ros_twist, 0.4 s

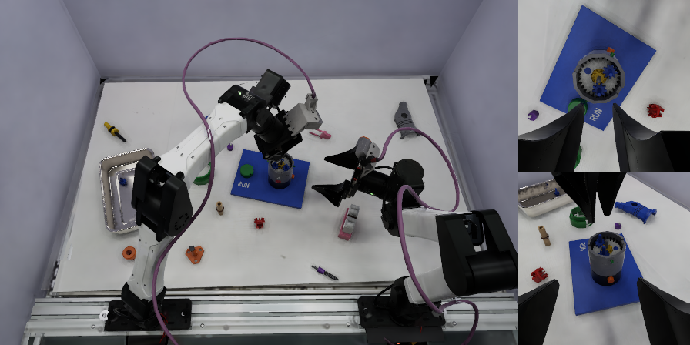R 307 -127 158, 43 90 -1, 90 -43 0, 85. L 365 -12 163, 14 -50 -85, -96 -28 1, 31. Camera -155 47 969, 50 -1 -87, -1 -100 1

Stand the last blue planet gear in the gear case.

right_twist: {linear: {x: 0.000, y: 0.000, z: 0.000}, angular: {x: 0.00, y: 0.00, z: 0.00}}
right_gripper: {position: 0.086}
left_twist: {linear: {x: -0.002, y: 0.115, z: -0.022}, angular: {x: -0.02, y: -0.01, z: 0.34}}
left_gripper: {position: 0.059}
